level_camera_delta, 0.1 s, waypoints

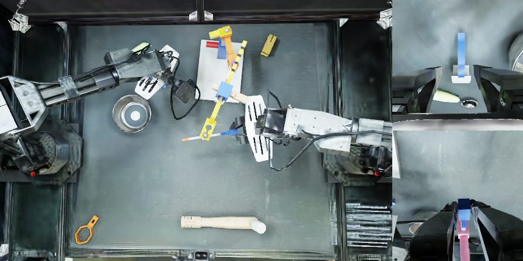R 84 709 53, -37 93 -1, 14 4 -99, 12. L -143 793 228, -16 98 13, -56 1 -83, 40. Camera 855, -2 100 8, 100 2 0

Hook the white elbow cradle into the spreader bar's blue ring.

R500500500500500500488 L492518500499498502501
